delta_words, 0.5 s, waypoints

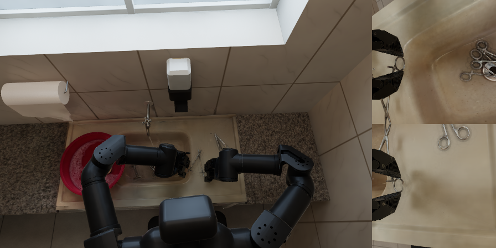R 90 1292 247, -21 98 1, -3 0 -100, 30. L -12 1296 268, 20 98 -7, 32 0 95, 31. Camera 1346, -1 92 38, 100 1 0

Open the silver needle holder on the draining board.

R left 1 up 1 away 1 tipaway 0 close 30 L left 10 away 9 cw 6 close 31
